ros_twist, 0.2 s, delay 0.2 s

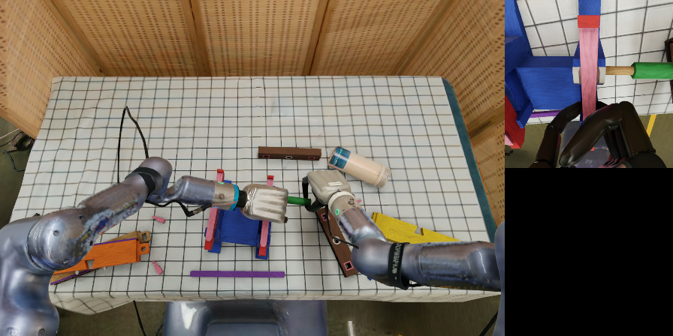R 409 -162 113, -23 59 -78, 97 7 -24, 17, tips -20 101 105, -40 118 133, -40 85 90, -52 87 72, -66 87 59. L 372 -59 113, -25 4 -97, -12 -99 -1, 15, tips 14 98 105, 39 114 134, 33 85 81, 45 87 64, 61 89 53. Camera 204 -32 850, 37 1 -93, 1 -100 -1

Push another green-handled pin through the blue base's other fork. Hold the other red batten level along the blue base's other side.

right_twist: {linear: {x: -0.010, y: 0.004, z: -0.003}, angular: {x: 0.00, y: 0.00, z: 0.00}}
right_gripper: {position: 0.000}
right_thumb: {thumb_x: 0.000, thumb_y: 0.000, thumb_z: 0.000}
right_index: {index_x: 0.000, index_y: 0.000, index_z: 0.000}
right_middle: {middle_x: 0.000, middle_y: 0.000, middle_z: 0.000}
right_ring: {ring_x: 0.000, ring_y: 0.000, ring_z: 0.000}
right_little: {little_x: 0.000, little_y: 0.000, little_z: 0.000}
left_twist: {linear: {x: -0.001, y: 0.001, z: 0.000}, angular: {x: 0.00, y: 0.00, z: 0.00}}
left_gripper: {position: 0.000}
left_thumb: {thumb_x: 0.000, thumb_y: 0.000, thumb_z: 0.000}
left_index: {index_x: 0.000, index_y: 0.000, index_z: 0.000}
left_middle: {middle_x: 0.000, middle_y: 0.000, middle_z: 0.000}
left_ring: {ring_x: 0.000, ring_y: 0.000, ring_z: 0.000}
left_little: {little_x: 0.000, little_y: 0.000, little_z: 0.000}
